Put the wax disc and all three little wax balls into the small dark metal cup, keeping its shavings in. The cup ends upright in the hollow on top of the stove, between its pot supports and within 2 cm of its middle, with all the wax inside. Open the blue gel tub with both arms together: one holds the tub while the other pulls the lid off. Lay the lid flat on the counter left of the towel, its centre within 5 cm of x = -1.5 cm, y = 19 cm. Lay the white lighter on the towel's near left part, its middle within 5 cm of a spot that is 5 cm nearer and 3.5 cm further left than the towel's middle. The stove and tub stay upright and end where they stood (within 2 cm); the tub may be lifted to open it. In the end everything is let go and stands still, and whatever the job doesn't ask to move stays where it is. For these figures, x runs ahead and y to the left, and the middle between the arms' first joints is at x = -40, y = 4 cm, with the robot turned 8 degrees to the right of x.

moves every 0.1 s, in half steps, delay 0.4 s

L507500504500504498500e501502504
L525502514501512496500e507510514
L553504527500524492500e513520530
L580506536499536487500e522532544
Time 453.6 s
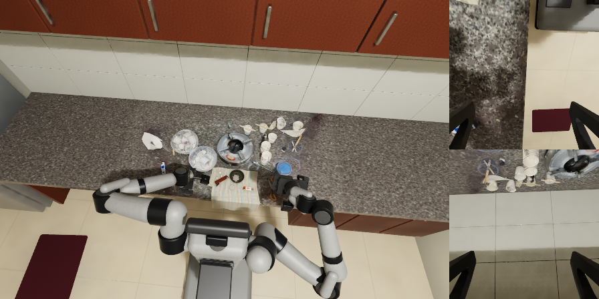C559 R567726353505561579400496509089e594740255 L457792365498600498495498400089e400704317

L601502541501544486500e531538553
L612500539501552488500e541542559
L620500533500558492500e551546564
L620494531501560494500e557546563
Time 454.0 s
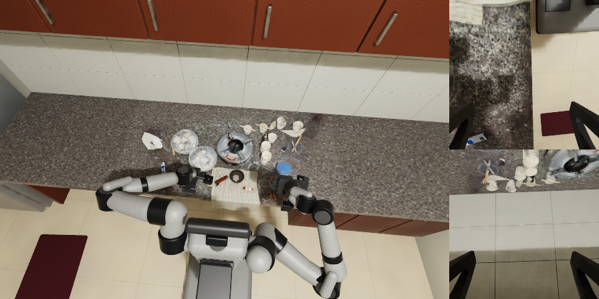C559 R567726353505561579400496509089e594740255 L464793368502600498482498402089e402707321

L618492522502562499500e564542560
L607492515506560501500e565538555
L596488513505554505500e565534546
L581486513506546508500e562528540
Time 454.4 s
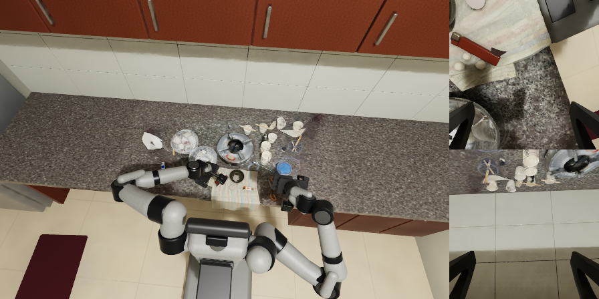C559 R567726353505561579400496509089e594740255 L485793375508600496446501416089e410715332

L567488512507538506500e554522531
L548490505505530505500e542514522
L527492508503516505500e526508512
L511496505e511504505
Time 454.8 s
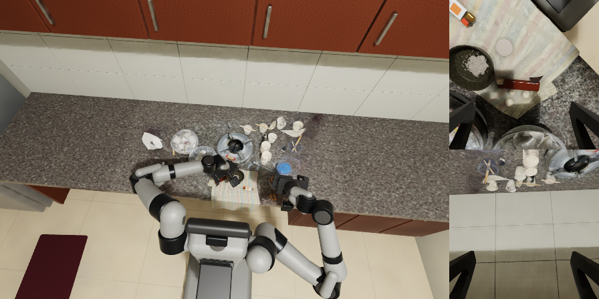C559 R567726353505561579400496509089e594740255 L505792378504600497417501445089e421722342

L503496505
L501498504
L501498504
L501498504
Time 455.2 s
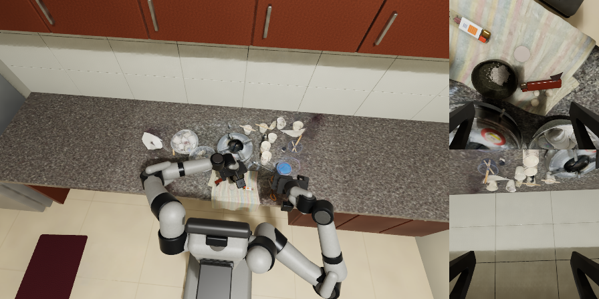C559 R567726353505561579400496509089e594740255 L513791379500600499408500461089e429725346

hold
hold
hold
hold
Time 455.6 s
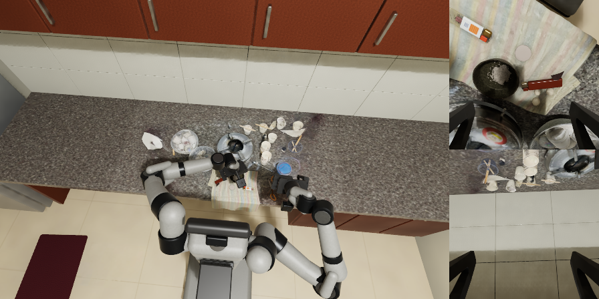C559 R567726353505561579400496509089e594740255 L514791380500600499408499461089e429725346

hold
L500520498500516498460
L501542494500532500460
L502554492500536498472
L507552489500538498493e517494506
L507552487499538498500e522494509
L508544494500538498500
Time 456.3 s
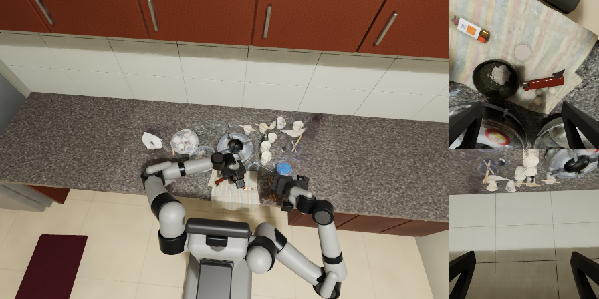C559 R567726353505561579400496509089e594740255 L513793380499600500405499468064e430726346

L510542500503532497500
L508546494500524498500
L507538489498516500500
L507532489497508497500
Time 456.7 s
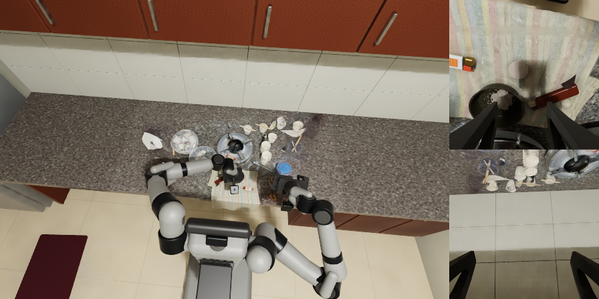C559 R567726353505561579400496509089e594740255 L513804378499600499400499495045e433727347

L507526496
L503526495499502498500
L503522495
L506518493
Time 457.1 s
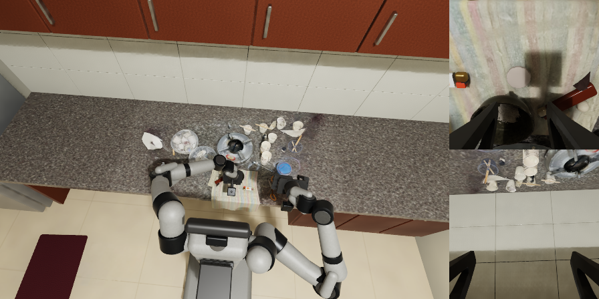C559 R567726353505561579400496509089e594740255 L514812378499600501400499510045e436730347

L504516493
L504514493
L504512493
L503512495
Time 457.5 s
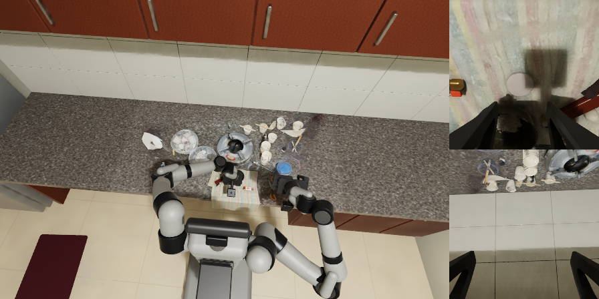C559 R567726353505561579400496509089e594740255 L514816379499600501401499510045e437732347

L503512495
L503508495
L504504493
L506504493
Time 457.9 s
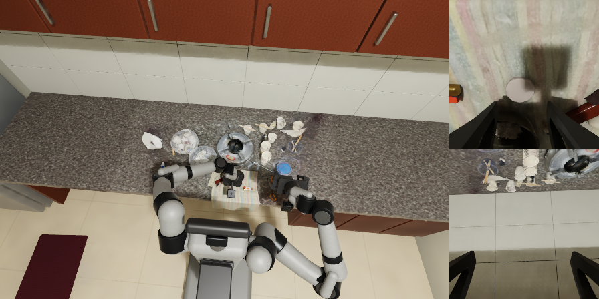C559 R567726353505561579400496509089e594740255 L514818378499600501401499510045e438734347

L503502495
L503502495
L503502495
L501502496
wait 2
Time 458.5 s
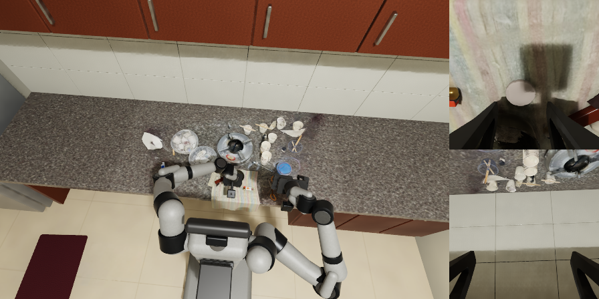C559 R567726353505561579400496509089e594740255 L514820378500600500401499510045e438734347

hold
L500504500
L500508500
L500512500
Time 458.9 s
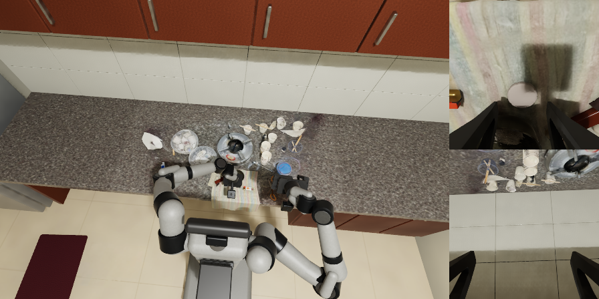C559 R567726353505561579400496509089e594740255 L514820378500600500401500511045e439734347

L502510499
L504508499
L504510501
L502510500
L502508500
L502506500
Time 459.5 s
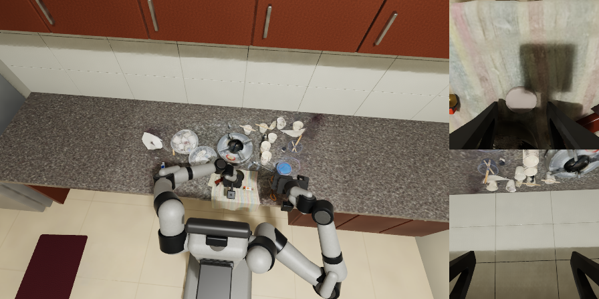C559 R567726353505561579400496509089e594740255 L514822378500600500401500511045e439735347

L502506500
L502506500
L502506500
L502506499
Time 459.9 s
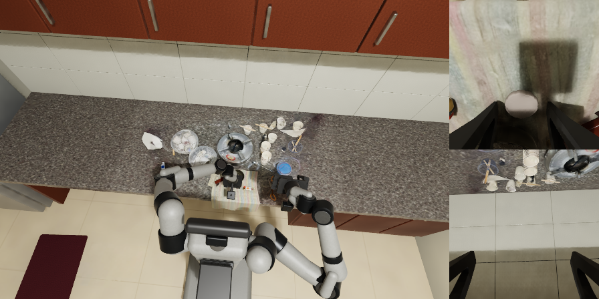C559 R567726353505561579400496509089e594740255 L514823378500600500401500511045e439736347

L500500500
hold
hold
hold
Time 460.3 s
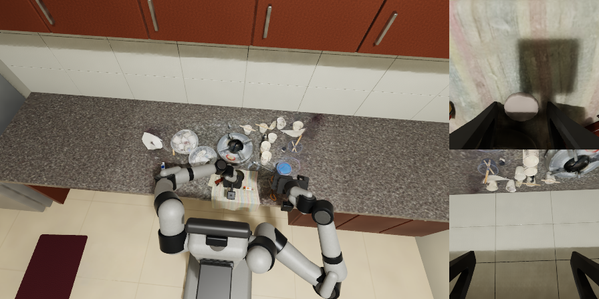C559 R567726353505561579400496509089e594740255 L514824378500600500401500511045e440736347

L500498498
L500496498
L500496498500502500477
L500498500500502500477
L500498500500500500488
L500498500500500500494
L500498500500500500494
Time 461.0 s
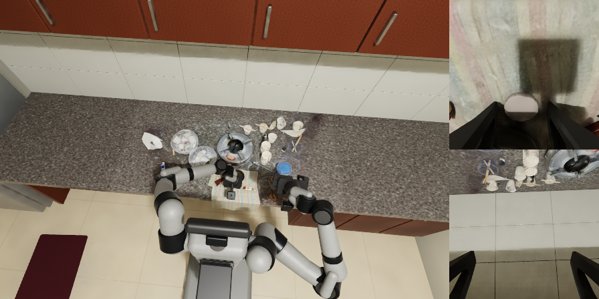C559 R567726353505561579400496509089e594740255 L514824378500600500401500511040e440736347

L500498500500500500494
L500498500500500500504
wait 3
L500478500
L500456500
L510452529501490502500
L518462556503476503500
L527478568503466503500
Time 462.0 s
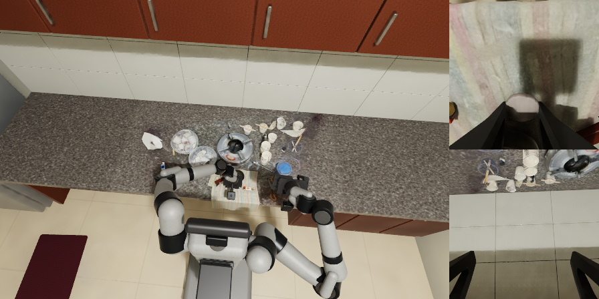C559 R567726353505561579400496509089e594740255 L515824377501600499401501512029e440736347

L534490557502466500500
L523500534500478500500
L517506523498482500500
L514508526498480500500
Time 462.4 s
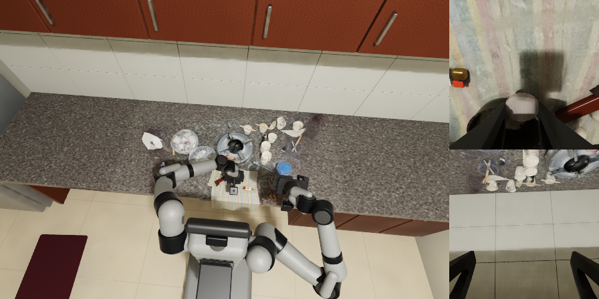C559 R567726353505561579400496509089e594740255 L517816383500600500400500502029e441734348

L516504528500480500500
L515502522500484500500
L510510511500492502500
L503516505
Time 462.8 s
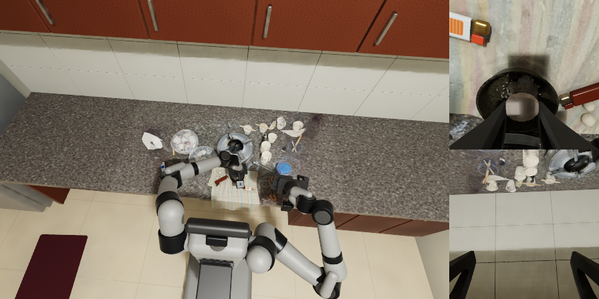C559 R567726353505561579400496509089e594740255 L521815391500600501401500485029e446735349

L500516502
L501514502500498500500
L501512504
L503514505
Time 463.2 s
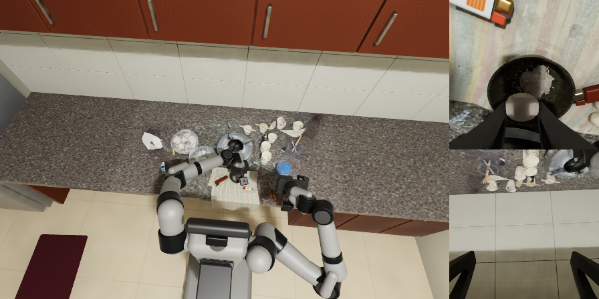C559 R567726353505561579400496509089e594740255 L523816394500600501403500477029e450736350

L505512505
L505508503
L505504503500498498514
L503502503500498498508
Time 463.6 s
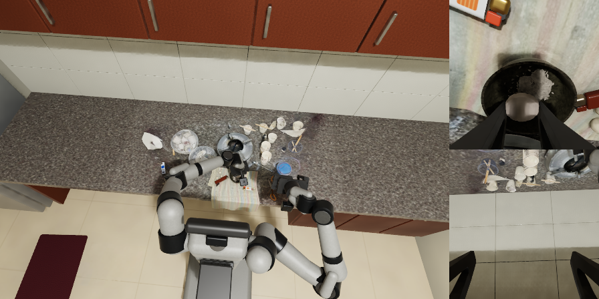C559 R567726353505561579400496509089e594740255 L523819395499600500403499476029e451737349

L503502503
L503502503
L501502502
hold
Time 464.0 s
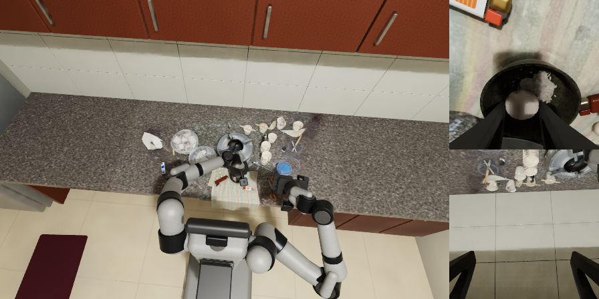C559 R567726353505561579400496509089e594740255 L523820395499600500403499475035e451738349

hold
hold
hold
hold
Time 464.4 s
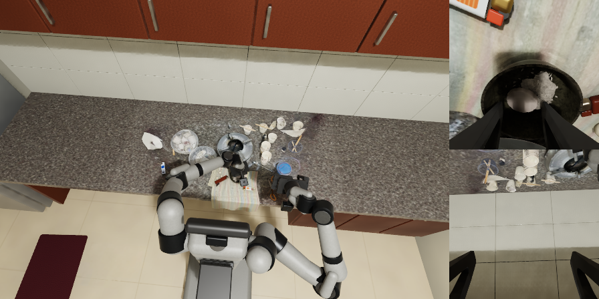C559 R567726353505561579400496509089e594740255 L523820395499600500403500475037e451738349

hold
L498480501500498500500
L493462502501496502500
L468462507505484503500
L439474514509472506500
L417490513508466510500
L415490511507466512500
L424484509508468510500
L428482509508468508500
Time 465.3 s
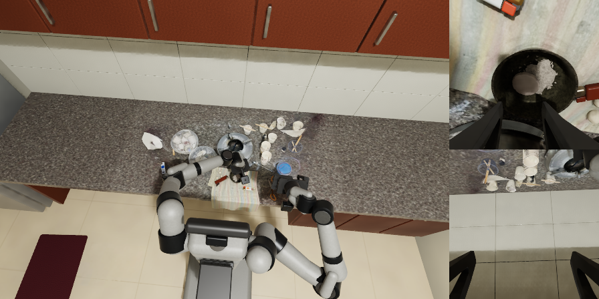C559 R567726353505561579400496509089e594740255 L522814396501600504406502467037e447736349

L431484506508468508500
L436488503506472508500e469472493
L452490503505480505500e478474497
L474504504501492502500
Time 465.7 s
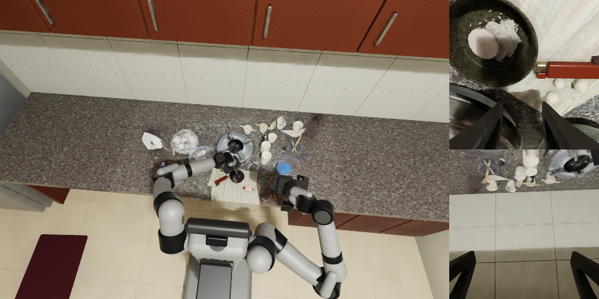C559 R567726353505561579400496509089e594740255 L508812400494599510416500445037e437733347

L492516498
L499522496
L499524496
L501520494
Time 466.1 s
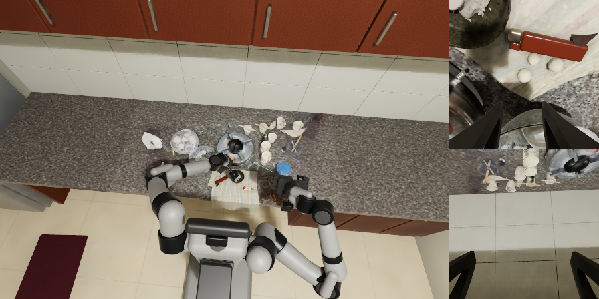C559 R567726353505561579400496509089e594740255 L497810401488598513427500432037e432730346

L501516494
L499514494
L499514494
L501514496
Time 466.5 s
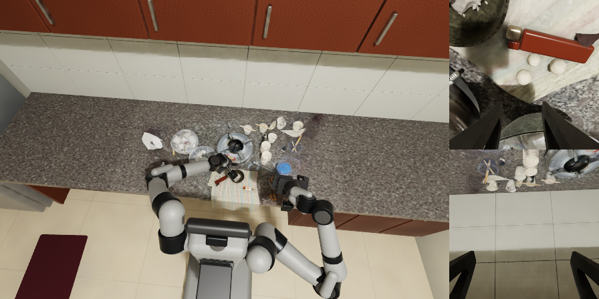C559 R567726353505561579400496509089e594740255 L496813401488598513428500431037e432731346

L501514496
L501508494
L501504494
L501502496
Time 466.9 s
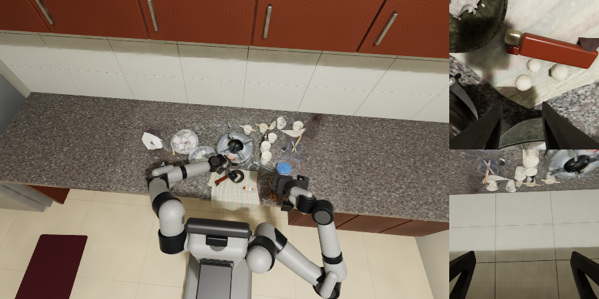C559 R567726353505561579400496509089e594740255 L496816401488598513428500431037e433732345

L501502496
L501502496
L499502496
L499502496
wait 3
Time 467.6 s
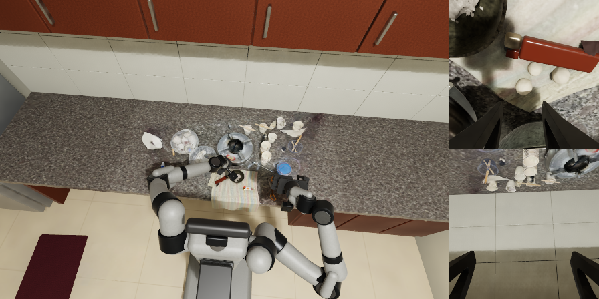C559 R567726353505561579400496509089e594740255 L496817401488598513427500431037e433733345

L498510500
L498520501
L498524500
L500520498
L504514499
L502512500
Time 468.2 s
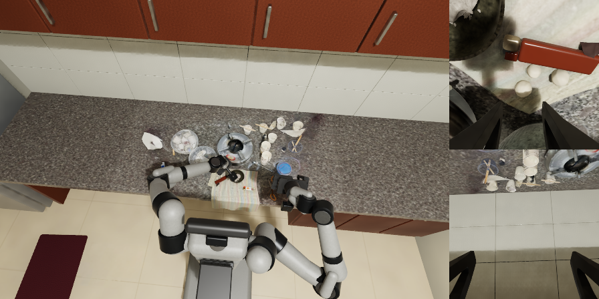C559 R567726353505561579400496509089e594740255 L496818401488598513427500432037e433733345

L500508500
L500508500
L502510500
L502512499
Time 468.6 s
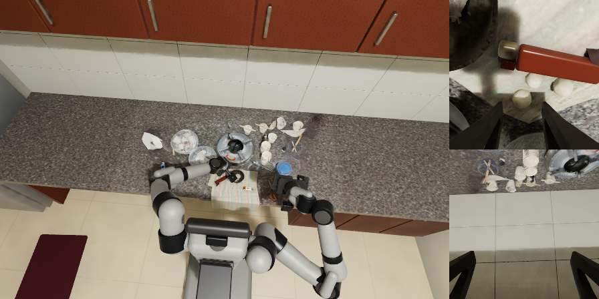C559 R567726353505561579400496509089e594740255 L496821401488598512427499432037e434735345

L502508499500498500473
L502504500500500500473
L500502500500500500487
L500502500500498500494
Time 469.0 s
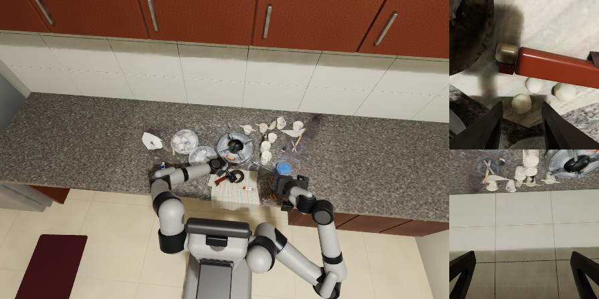C559 R567726353505561579400496509089e594740255 L496823401488598512427499432037e435736345

L500502500500498500494
L500502500500500500494
hold
hold
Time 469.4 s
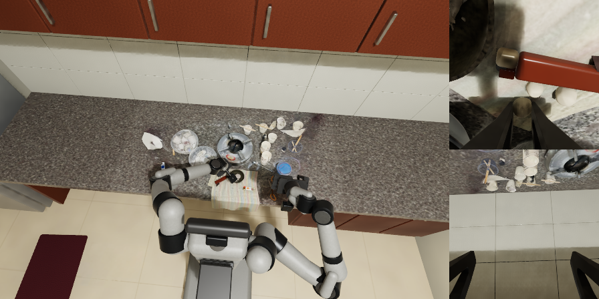C559 R567726353505561579400496509089e594740255 L496823401488598512427499432016e435736345

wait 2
L500478500
L500456500
L528450496500504500490
L548456497501506502490
L543474492500504500504
L556484489500508500500
L556490491500510502490
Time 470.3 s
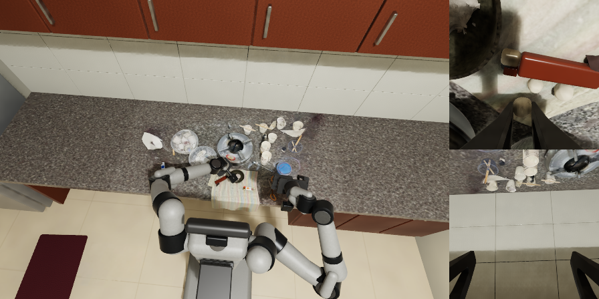C559 R567726353505561579400496509089e594740255 L497820400488598513426500432017e435735345

L558492491500510500490
L549494493500508500504
L534500494500508502500
L529502492500506502490
